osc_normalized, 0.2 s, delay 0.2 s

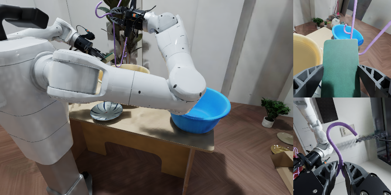R 376 -82 582, -3 99 14, 34 -12 93, 14. L 424 24 362, 25 -79 -56, -83 -47 29, 58. Camera -286 -516 637, 79 33 -51, 38 -92 0

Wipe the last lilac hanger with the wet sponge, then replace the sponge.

[0.000, 0.000, 0.000, 0.000, 0.000, 0.000, 1.00, -0.067, 0.026, -0.170, 0.127, 0.023, 0.041, 0.57]
